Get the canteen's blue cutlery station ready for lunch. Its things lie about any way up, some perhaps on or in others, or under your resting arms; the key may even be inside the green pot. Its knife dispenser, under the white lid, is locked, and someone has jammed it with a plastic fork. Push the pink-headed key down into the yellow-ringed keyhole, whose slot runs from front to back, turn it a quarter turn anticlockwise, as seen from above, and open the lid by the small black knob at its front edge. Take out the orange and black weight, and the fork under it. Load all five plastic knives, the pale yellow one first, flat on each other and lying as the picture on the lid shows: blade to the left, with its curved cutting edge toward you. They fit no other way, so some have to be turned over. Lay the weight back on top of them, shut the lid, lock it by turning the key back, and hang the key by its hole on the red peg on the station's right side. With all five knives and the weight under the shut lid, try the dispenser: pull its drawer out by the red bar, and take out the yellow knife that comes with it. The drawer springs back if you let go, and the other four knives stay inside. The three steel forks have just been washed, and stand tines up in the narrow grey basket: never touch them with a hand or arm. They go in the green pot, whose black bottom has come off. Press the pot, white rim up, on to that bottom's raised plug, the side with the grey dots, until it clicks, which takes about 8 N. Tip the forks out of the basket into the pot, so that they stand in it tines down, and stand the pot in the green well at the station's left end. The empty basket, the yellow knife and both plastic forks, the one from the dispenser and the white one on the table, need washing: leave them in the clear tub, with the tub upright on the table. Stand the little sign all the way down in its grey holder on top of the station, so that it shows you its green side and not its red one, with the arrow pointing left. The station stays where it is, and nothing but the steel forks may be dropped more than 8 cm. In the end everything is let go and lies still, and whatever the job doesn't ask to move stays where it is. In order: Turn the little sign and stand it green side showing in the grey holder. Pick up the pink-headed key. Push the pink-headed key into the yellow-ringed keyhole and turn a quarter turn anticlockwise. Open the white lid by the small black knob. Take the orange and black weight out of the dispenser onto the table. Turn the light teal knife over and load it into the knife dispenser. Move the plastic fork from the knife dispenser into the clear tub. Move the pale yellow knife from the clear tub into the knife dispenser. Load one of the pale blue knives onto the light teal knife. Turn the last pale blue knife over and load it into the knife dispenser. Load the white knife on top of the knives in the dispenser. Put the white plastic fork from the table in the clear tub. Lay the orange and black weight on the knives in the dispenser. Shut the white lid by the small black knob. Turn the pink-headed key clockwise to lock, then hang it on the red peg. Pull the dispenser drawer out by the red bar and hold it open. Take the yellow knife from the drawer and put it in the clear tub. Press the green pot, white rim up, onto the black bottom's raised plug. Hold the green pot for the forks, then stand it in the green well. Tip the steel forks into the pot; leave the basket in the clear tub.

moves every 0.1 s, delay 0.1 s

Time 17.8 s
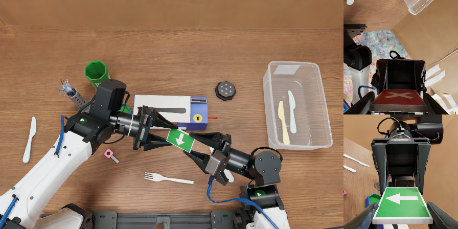C570 R510655286407499536529438573046 L502656291595528487528438573046

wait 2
R500500500500500500521
R500500500500500500521
R500500500500500500512
hold
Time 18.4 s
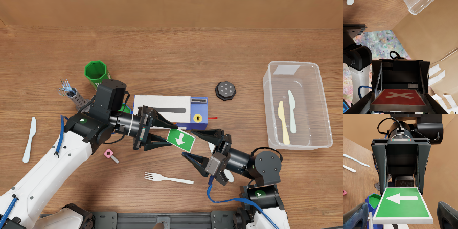C570 R510655286407499536529438573066 L502656291595528487528438573046

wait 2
R514500494
R528501489
R521502487
R520504484493497500500 L503502507506501506500
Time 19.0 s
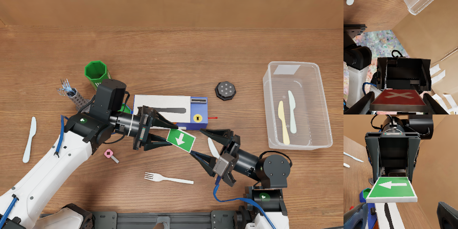C570 R515655286409499541532437570066 L502656291595528487528438573046

R526507485488501501500 L507505515512501511500
R528503489488506500500 L511502526521502513500
R521499491489507500500 L512501532527502514500
R518489496496509496500 L511503533528502516500
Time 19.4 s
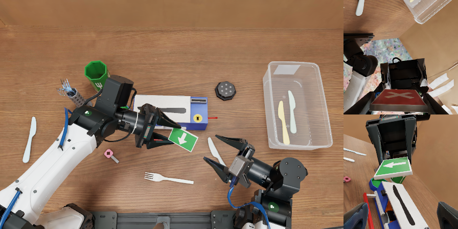C570 R526660283413506549541456579066 L504659293591540487537438569046

R519485499499511493500 L510504533528502517500
R521487502500513491500 L510505534527502517500
R523490505500513490500 L509506534527502517500
R524493507497514490500 L509507534526502518500
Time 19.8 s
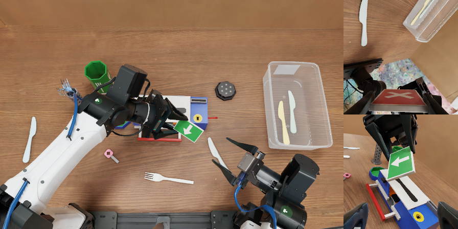C570 R532660282421515560554471579066 L508660300582556495550431553046

R525495508494514490500 L508506534526501519500
R526496507492515491500 L508506535526501519500
R526497507490515492500 L507505535526501519500
R526498507488516493500 L506505535525501519500
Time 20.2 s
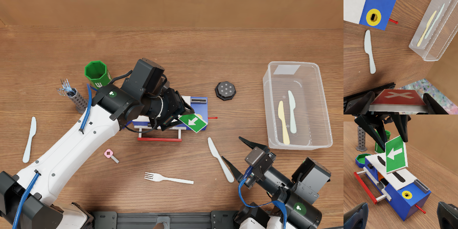C570 R540661284434527570566478572066 L512663308571570507563431536046

R526499506486516495500 L506505535525501519500
R527500505484518497500 L506505536525501520500
R528501505482519498500 L505505536525501520500
R528501504482520499500 L505504536525501520500
